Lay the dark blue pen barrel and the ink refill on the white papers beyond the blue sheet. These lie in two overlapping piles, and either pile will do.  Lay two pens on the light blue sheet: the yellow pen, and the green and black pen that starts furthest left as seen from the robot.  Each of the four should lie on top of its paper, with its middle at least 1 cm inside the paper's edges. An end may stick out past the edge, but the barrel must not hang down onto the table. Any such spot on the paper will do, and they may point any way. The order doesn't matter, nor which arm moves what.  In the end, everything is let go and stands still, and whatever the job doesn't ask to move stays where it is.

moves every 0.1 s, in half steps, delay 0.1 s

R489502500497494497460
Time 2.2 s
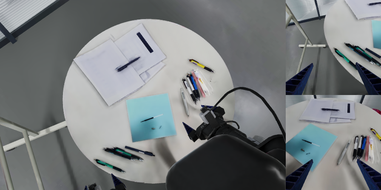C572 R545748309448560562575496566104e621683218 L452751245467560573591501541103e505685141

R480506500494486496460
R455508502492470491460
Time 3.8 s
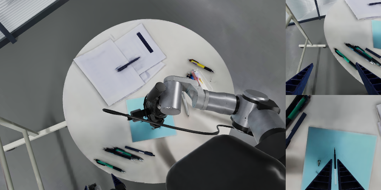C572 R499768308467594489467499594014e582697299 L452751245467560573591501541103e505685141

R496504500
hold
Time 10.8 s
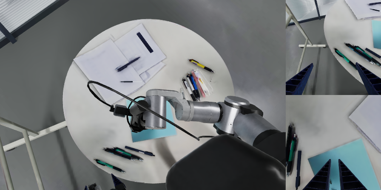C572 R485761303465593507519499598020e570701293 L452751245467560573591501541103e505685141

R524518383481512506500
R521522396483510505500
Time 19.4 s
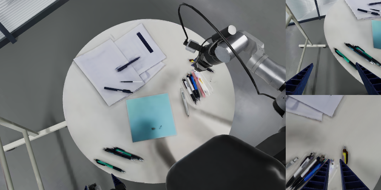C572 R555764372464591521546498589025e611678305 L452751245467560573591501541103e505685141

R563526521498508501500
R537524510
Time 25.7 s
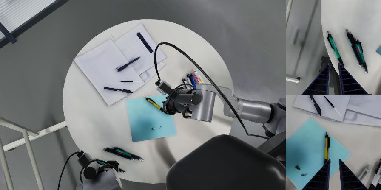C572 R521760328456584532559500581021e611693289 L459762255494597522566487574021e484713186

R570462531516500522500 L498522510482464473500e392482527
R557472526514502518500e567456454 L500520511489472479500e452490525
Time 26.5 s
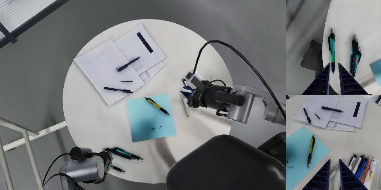C572 R537752336442569543559499581021e632679278 L460768258512599511537485592021e463710192

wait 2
L504506498
L505512496
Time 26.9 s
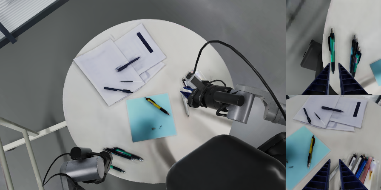C572 R537752336442570543559499581021e632679278 L460769258512599511537485592021e463710191

L504520494e478490483
L503526497e471488484
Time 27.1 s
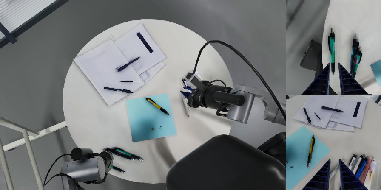C572 R537752336442570543559499581021e632679278 L460770258512599511536485592021e462710191

L498522496
L502514499
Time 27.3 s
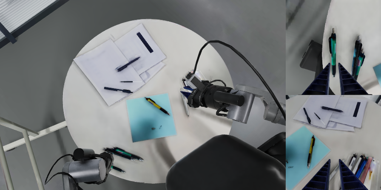C572 R537752336442570543559499581021e632679278 L460772258512599511536485592021e460709189

L500508500
L499506498e475488493
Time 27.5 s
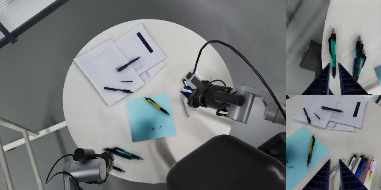C572 R537752336442570543559499581021e632679278 L461774258512599511536485592021e459709189

L497504499500500500478e475488493
L496502500500500500478
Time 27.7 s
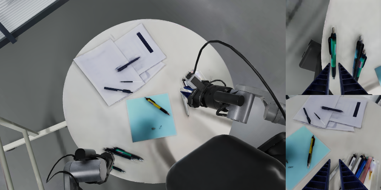C572 R537752336442570543559499581021e632679278 L461774258512599511536485592016e457708189

L501500502500500500489
L500500500500500500490
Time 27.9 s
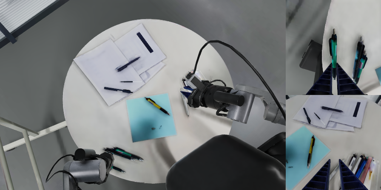C572 R537752336442570543559499581021e632679278 L460774258512599511536485592011e456708188

L500500500500500500490
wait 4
L500486500
L500470500
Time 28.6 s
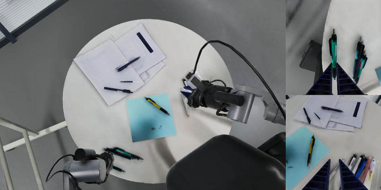C572 R537752336442570543559499581021e632679278 L461774258512599511536485592011e456708188

L513450525504502498490
L524438546506502499490e467484534
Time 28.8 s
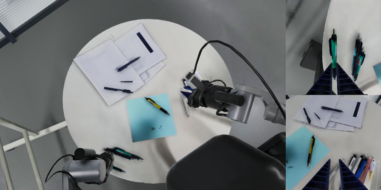C572 R537752336442570543559499581021e632679278 L461770258513599511536485592011e455707189

L545448581510504498490e471486558
L554468596512508497490
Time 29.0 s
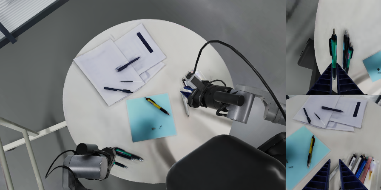C572 R537752336442570543559499581021e632679278 L464765264514598513536483592011e453706194

L567482606513506494490
L563490608511504495490
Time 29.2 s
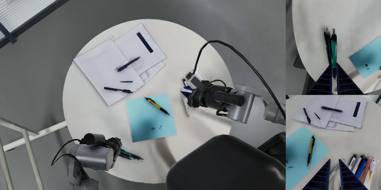C572 R537752336442570543559499581021e632679278 L471762274516597517538478590011e454706202

L565498607511506495490e507484582
L563504606511506495490e503476579
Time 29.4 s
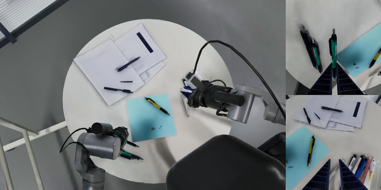C572 R537752336442570543559499581021e632679278 L478761286518596521539473588011e456705210

L560512600512506497490
L561516598511504495490
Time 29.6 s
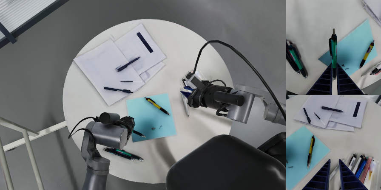C572 R537752336442570543559499581021e632679278 L484762297520595525540469586011e457703218

L551526583507504497490
L540530572506504498490e519474559
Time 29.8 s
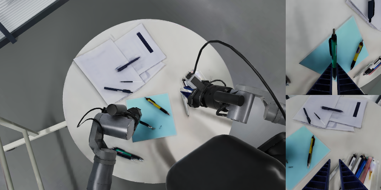C572 R537752336442570543559499581021e632679278 L490763306522593529541464584011e461702225

L528538549e507476543
L515540530503502501490
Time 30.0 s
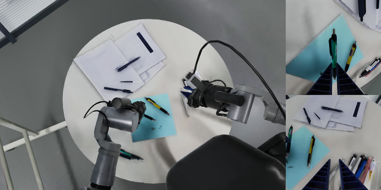C572 R537752336442570543559499581021e632679278 L494767313524592530541462583011e463700230

L507534512
L501524502
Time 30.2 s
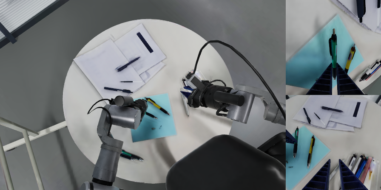C572 R537752336442570543559499581021e632679278 L496770316524592531542462582011e464698233

L498514501e483490505
L500508500e479486507
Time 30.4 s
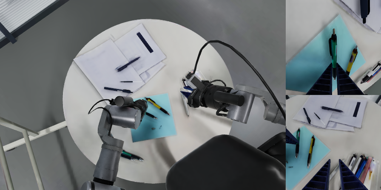C572 R537752336442570543559499581021e632679278 L496772316524592531542462582011e464698233

L494504501
hold
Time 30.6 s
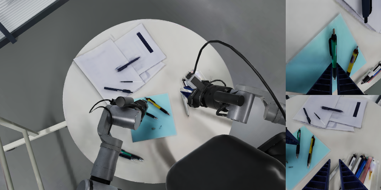C572 R537752336442570543559499581021e632679278 L496773316524592531542462582011e462697234

hold
hold
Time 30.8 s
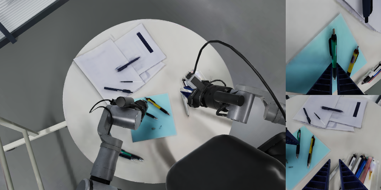C572 R537752336442570543559499581021e632679278 L496773316524592531542462582011e462697234

L500498500500498500514
L500498500500498500511
L500494500500500500509
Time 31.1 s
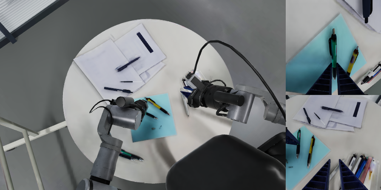C572 R537752336442570543559499581021e632679278 L496773316524592531541462583016e462697234

L497492499e482488503
L497478499e474484505
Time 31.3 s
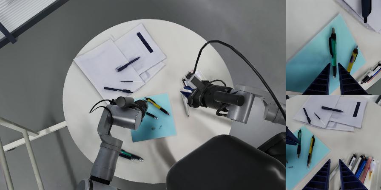C572 R537752336442570543559499581021e632679278 L496772316524592531541462583021e461696234

L498466501
L481446482492500512500
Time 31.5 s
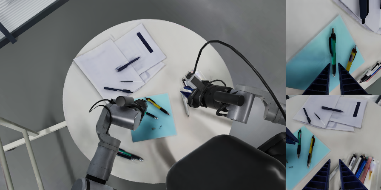C572 R537752336442570543559499581021e632679278 L496770316523592531541462583021e459694235

L459432465482496525500
L444434461480498535500
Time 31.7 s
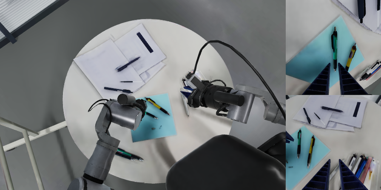C572 R537752336442570543559499581021e632679278 L493765313518595526541469586021e457692235

L444446455479500537500
L448464459482500534500
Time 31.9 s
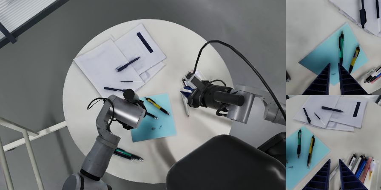C572 R537752336442570543559499581021e632679278 L487758308505598518544481588021e455689238

L459474470486500528500e488460527
L472484479490500517500e485462522
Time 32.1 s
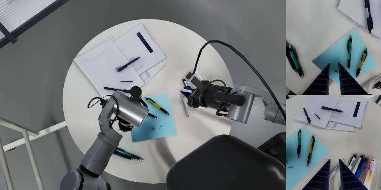C572 R537752336442570543559499581021e632679278 L482755304494599512545492589021e454686240

L479488487493502514500
L491496493496500506500
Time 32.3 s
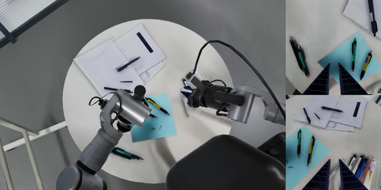C572 R537752336442570543559499581021e632679278 L479753302489599509545497589021e453682242

hold
hold
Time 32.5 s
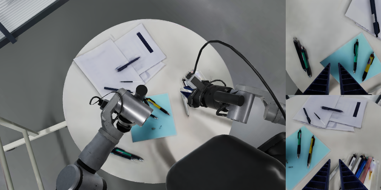C572 R537752336442570543559499581021e632679278 L479753302487599508545499589021e453682243

hold
hold
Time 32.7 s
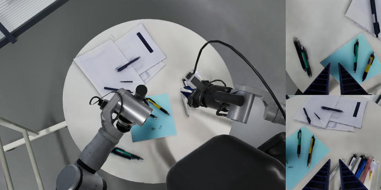C572 R537752336442570543559499581021e632679278 L479753302487599508545499589021e453682243

hold
hold
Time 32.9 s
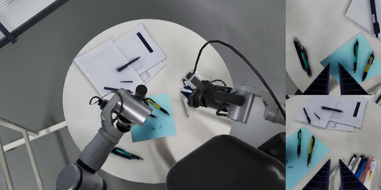C572 R537752336442570543559499581021e632679278 L479753302487599508545499589021e453682243

hold
hold
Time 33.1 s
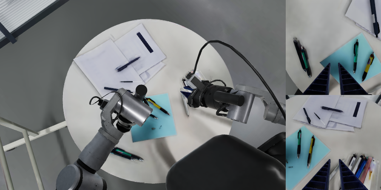C572 R537752336442570543559499581021e632679278 L479753302487599508545499589021e453682243

hold
hold
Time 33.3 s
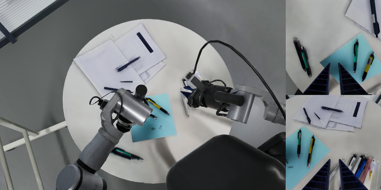C572 R537752336442570543559499581021e632679278 L479753302487599508545499589021e453682243

hold
hold
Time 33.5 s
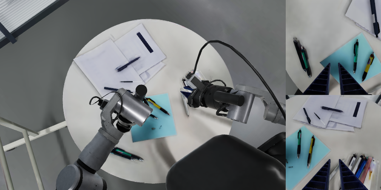C572 R537752336442570543559499581021e632679278 L479753302487599508545499589021e453682243

hold
hold
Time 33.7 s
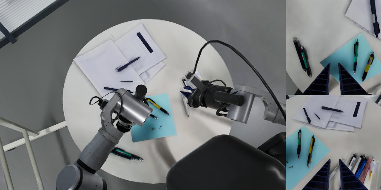C572 R537752336442570543559499581021e632679278 L479753302487599508545499589021e453682243

done
